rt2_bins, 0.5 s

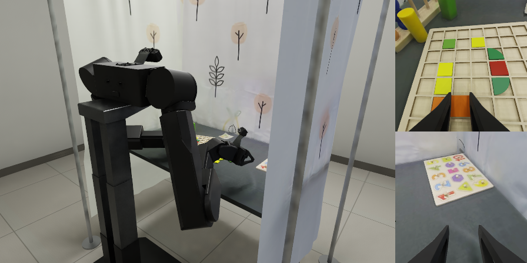R 332 -300 114, 82 -34 -45, -39 -92 0, 38. L 454 181 24, 73 33 -59, 33 -94 -11, 23. Camera -559 -776 589, 72 60 -34, 64 -77 0

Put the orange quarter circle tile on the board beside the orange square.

0 128 128 128 128 128 128 157 127 124 126 125 131 125 212
